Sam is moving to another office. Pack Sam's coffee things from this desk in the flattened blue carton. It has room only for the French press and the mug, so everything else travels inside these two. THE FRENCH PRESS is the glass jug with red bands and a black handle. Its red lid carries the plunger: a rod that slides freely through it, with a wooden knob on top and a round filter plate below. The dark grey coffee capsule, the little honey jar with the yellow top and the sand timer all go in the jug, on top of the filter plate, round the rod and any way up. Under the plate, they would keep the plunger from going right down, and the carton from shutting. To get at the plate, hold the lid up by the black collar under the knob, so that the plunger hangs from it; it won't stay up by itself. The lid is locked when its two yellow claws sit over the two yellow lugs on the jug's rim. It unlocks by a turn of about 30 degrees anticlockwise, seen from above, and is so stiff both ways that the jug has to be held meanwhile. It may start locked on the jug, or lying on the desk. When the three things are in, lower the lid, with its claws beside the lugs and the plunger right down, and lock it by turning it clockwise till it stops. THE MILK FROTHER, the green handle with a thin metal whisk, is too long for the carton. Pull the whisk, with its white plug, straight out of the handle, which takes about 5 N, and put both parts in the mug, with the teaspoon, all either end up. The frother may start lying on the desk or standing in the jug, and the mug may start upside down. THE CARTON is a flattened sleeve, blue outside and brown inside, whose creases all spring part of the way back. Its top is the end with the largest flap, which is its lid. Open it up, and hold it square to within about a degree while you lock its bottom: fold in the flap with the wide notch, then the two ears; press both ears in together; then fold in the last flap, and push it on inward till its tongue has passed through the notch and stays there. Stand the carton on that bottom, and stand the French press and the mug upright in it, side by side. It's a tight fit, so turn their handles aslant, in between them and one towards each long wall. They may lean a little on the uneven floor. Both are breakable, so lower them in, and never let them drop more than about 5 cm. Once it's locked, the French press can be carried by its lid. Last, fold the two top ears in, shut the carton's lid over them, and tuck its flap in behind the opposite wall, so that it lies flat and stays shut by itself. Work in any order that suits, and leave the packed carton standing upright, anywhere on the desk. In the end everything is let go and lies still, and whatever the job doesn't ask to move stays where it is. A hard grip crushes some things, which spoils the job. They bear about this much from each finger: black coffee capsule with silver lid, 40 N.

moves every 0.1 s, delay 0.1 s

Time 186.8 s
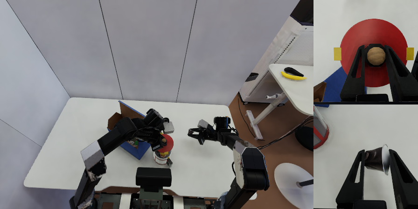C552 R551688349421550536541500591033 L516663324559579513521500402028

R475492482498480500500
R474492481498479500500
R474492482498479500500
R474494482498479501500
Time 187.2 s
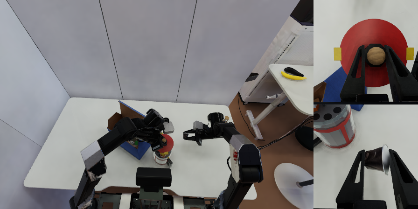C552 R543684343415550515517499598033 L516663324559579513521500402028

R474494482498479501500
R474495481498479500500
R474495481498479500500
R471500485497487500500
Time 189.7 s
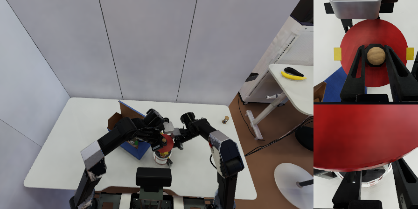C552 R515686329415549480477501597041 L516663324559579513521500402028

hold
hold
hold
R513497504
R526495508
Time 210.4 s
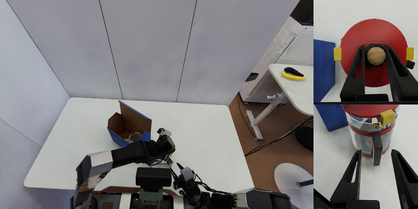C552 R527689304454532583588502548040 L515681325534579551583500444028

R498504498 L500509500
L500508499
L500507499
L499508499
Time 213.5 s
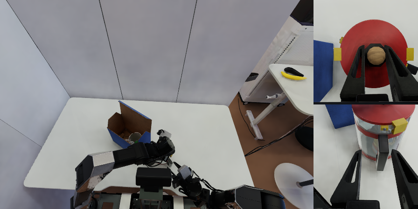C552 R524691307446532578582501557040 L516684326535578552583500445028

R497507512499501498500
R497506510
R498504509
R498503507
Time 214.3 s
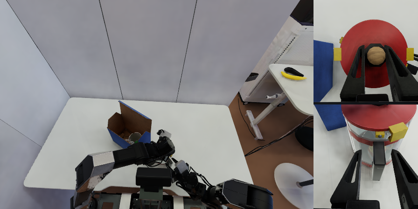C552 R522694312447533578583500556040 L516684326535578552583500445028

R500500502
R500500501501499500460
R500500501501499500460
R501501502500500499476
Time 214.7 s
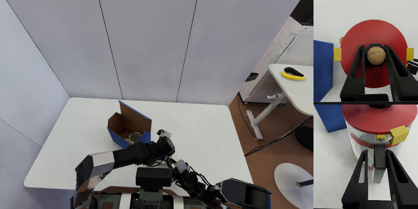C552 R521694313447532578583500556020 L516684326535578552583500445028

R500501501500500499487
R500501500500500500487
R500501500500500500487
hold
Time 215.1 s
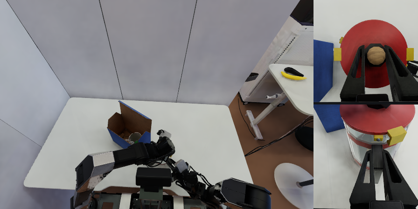C552 R522694313447532578583500556014 L516684326534578552583500445028

hold
hold
hold
L500501500500507500490
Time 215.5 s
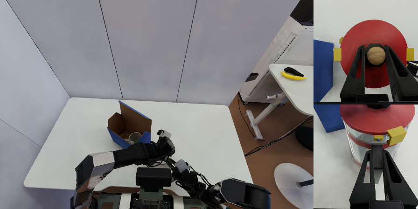C552 R522694313447532579583500556014 L516684326534578552583500445028

L500501500500515500490
L500501499500518500490
L500501499500517500490
L500501499500516500490
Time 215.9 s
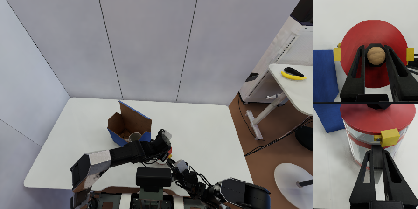C552 R522694313447532579583500556014 L516684325544578544571500430028

L500501500500515500490
L500501500500513500490
L500501500500511500490
L500501500500506500490
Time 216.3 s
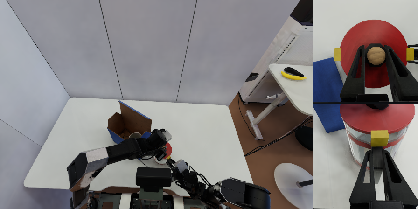C552 R522694313447532579583500556014 L516684325552578535556500417028

hold
hold
hold
R500501500499500499523
R500501500499500499523
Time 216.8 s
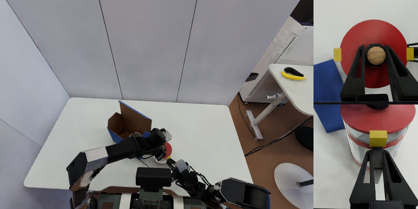C552 R522694313447533578583500556017 L516684325553578533554500416028

R501498500500500501517
R500495501
R500496501
hold
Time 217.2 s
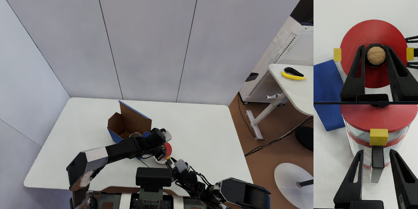C552 R521695313447533578583500556036 L516684325553578533553500415028

hold
R509495488
R517490477
R511488480
R507481483502497503465 L497486496500502500490
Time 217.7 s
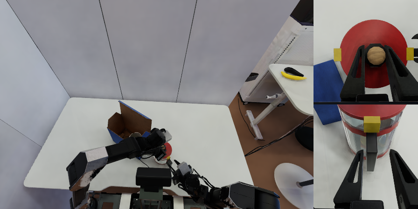C552 R526694309449535579584499554036 L516684325553578533553500415028

R511481483501499502465 L496472492501504500490
R513476481501498503480 L496459491502505499490
R506479486502497504500 L501462498503503495490
R509471486501498505500 L501449491506507490490
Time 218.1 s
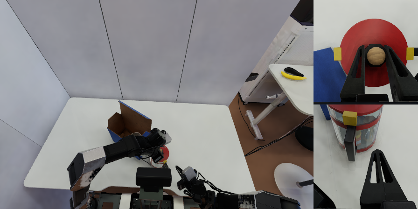C552 R530689303449535579584498555000 L512683320547585525548499412028

R516465482 L495436480507512488490
R511467486502498505500 L490432476507512488490
R502478491502496506500 L491435482507509487490
R500494497 L490443486507508488490
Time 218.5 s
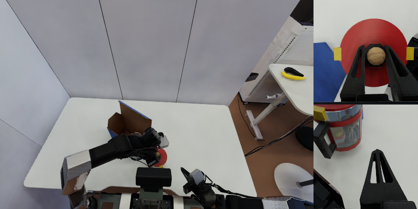C552 R534680299448533579584499555000 L508671311552584516533498406028

R499499499 L495456492506505489490
L492455493506504488490
L487452490506505488490
L482448487506505488490
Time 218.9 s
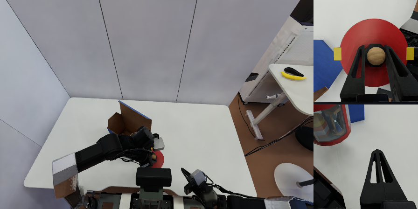C552 R534680299447533578583500556000 L503663305555583510524496403028

L489454494507502488490
L487458496507501488490
L481458494506501489490
L474453491505501488490
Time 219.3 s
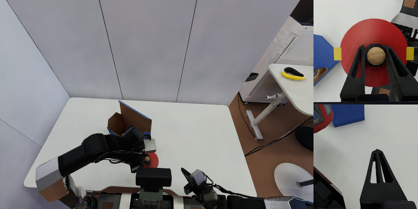C552 R534680299447533578583500556000 L497656301558581508519496402028

L483458497506500487490
L481462501507496488490
L474463502506494489490
L467460502506492488490
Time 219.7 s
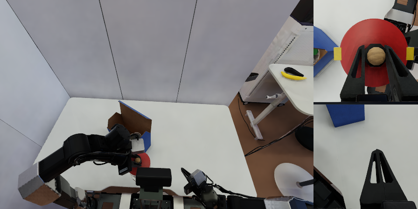C552 R534680299447533578583500556000 L487648297560580507519494402028

L478464503507494488490
L478467507507490488490
L473468511506485489490
L472469511507486490490
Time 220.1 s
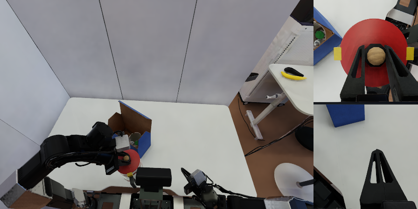C552 R534680299447533578583500556000 L477643298562577513529493405028

L474470514507484489490
L475471519507480489490
L475473522508479490490
L478474523509479490490
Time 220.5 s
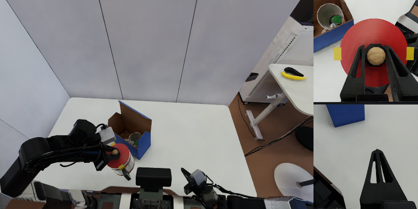C552 R534680299447533578583500556000 L467639303560575527549491414028

L482476525509478490490
L485476526510478491490
L488477527509479492490
L490478528509480492490
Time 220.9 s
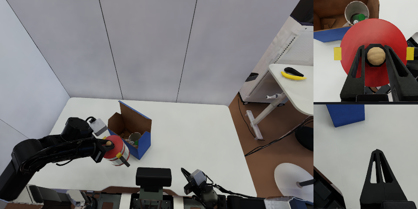C552 R534680299447533578583500556000 L460638312551574544572491431028

L492479531510479492490
L493479533511479492490
L496481534510479492490
L497481535509479492490
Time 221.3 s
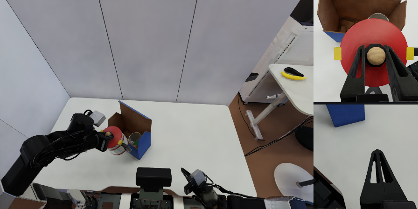C552 R534680299447533578583500556000 L458638323538572559588492454028

L499482535510481493490
L499481533510483493490
L500479527510486492490
L499478523510488493490
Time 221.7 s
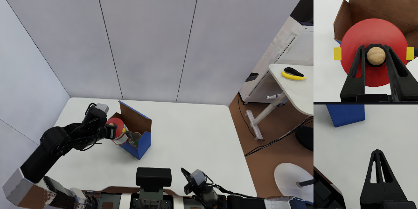C552 R534680299447533578583500556000 L458641334523571567597492475028

L499476520511490493490
L499476517511492493490
L499476514510493493490
L498476513510493493490
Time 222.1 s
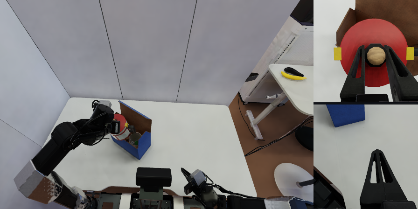C552 R534680299447533578583500556000 L459642340516570570599492485028

L498477513510494493490
L497477513509494493490
L498478513509493494490
L498479511509494494490
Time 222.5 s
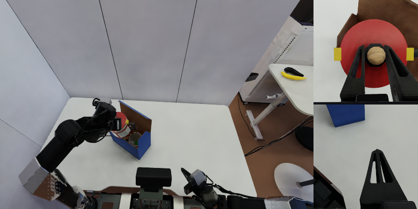C552 R534680299447533578583500556000 L459641343513568572599491491028

L498479507508497495490
L498479505508498495490
L498478504508498494490
L498479504508498494490
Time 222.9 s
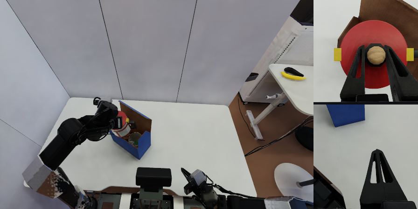C552 R534680299447533578583500556000 L459641344512568572599491493028

L498479504508498495490
L497481502507498495490
L497486501505499497490
L498491500503499498490
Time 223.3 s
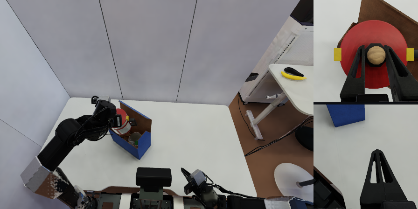C552 R534680299447533578583500556000 L459638345513564575599488493028

L499496501
hold
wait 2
R493497505494502506500 L502500501501500501490
R485493510487503511500 L503501502502500502490
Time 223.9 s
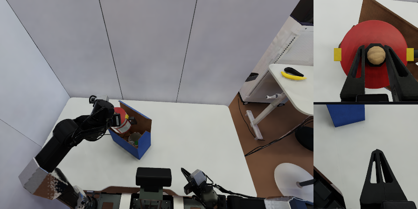C552 R534680298446533577582502557000 L459636345513563577599487494028

R483491516485506512500 L505510504499501505490
R485493519485507511500 L506520505495501507490
R484495519485507511500 L506525508493500509490
R485496519485507511500 L506527508492501509490
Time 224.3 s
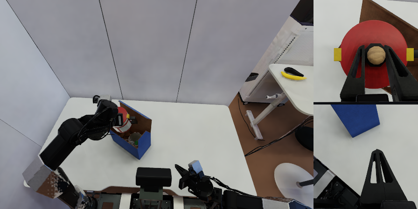C552 R526675302441537572581530551000 L460639347510564577599492495028

R484496518485506511500 L505525508493501509490
R484496519485506511500 L504524508493500509490
R483496519485506511500 L502529508493500509490
R483496519484506510500 L501533508493500509490
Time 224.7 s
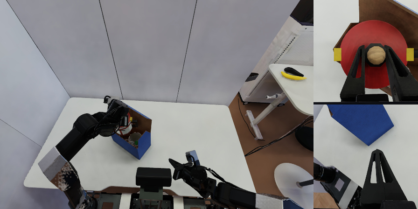C552 R519672308437539567575555538000 L463648351503570571600502494028

R483496518484506510500 L498535504495499506490
R483496519485506511500 L496536501497500503490
R483497518485505511500 L495536498497500499490
R483497518484505511500 L494534498496500497490
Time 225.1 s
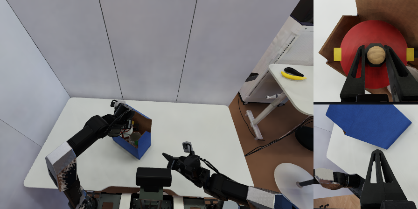C552 R512668313433541562564574520000 L463661353499573568600506494028

R483497518484505511500 L494534498495500497490
R484498518486505510500 L495532498496500498490
R490501514491504506500 L496522497
R491501512491504506500 L497517497
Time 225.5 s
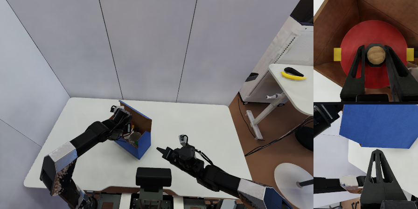C552 R505666318429540558550586502000 L462673353503576565600501494028

R489498511489503507500 L498514497
R489497512491503507500 L498514497
R494501509494503503500 L498510497
R495502507495502502500 L499506498
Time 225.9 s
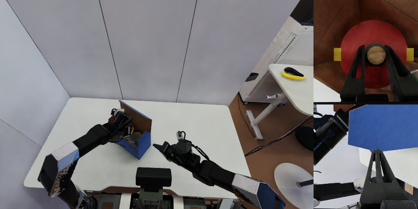C552 R501664321427539555541591490000 L462677353503576565600501495028

R495500507495502504500 L499505498
R495500508495502504500 L499505498
R495500507495502504500 L499506497
R495499507494502504500 L499505498
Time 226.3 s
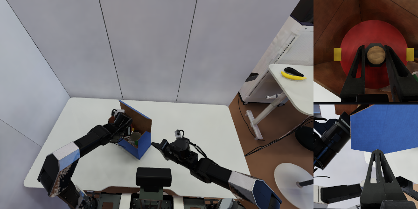C552 R499664323425539554536592484000 L462679353503576565600501495028

R495499507494502504500 L499505498
R497500506497502502500 L499504498
R500503504 L499503497
R501503503 L498503497
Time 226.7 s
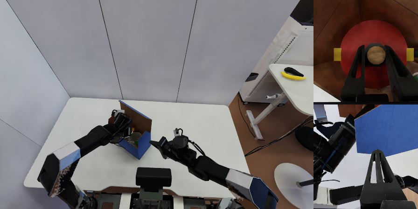C552 R497663324424538553531593479000 L462679353503576565600501495028

R501501503 L499503497
R501501503 L499503498
R501502503 L499503498
R501501502 L499503498
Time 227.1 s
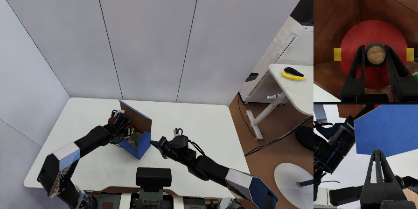C552 R497663325424538553531593479000 L462679353503576565600501495028

L499502498
L499502499
L499502499
L499502499
L499502499
L499502499
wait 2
L500501500499500500514
L500500500499500500512
